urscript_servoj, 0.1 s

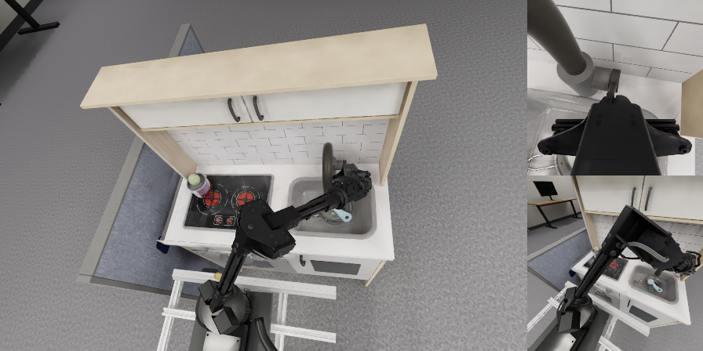R joints -47 39 -4 58 46 -94, 379 -264 51, 65 14 -75, 20 -98 -1, 0. Camera 5 -251 746, 44 28 -85, 15 -96 -24
servoj([-0.8245, 0.6785, -0.0757, 1.0166, 0.7948, -1.6423])
rq_move(255)

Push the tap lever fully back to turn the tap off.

servoj([-0.8005, 0.6880, -0.1144, 1.0028, 0.7991, -1.6104])
